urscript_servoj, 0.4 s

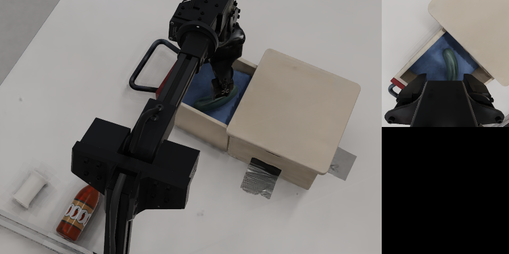R joints 8 24 -4 -2 72 54, 370 48 107, -4 -4 -100, -71 -70 6, 52. Camera -9 -109 867, 35 18 -92, 45 -89 0
servoj([0.1424, 0.4138, -0.0673, -0.0282, 1.2625, 0.9436])
rq_move(0)

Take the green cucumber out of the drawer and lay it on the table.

servoj([0.1403, 0.4454, -0.0356, -0.0340, 1.2057, 0.9361])
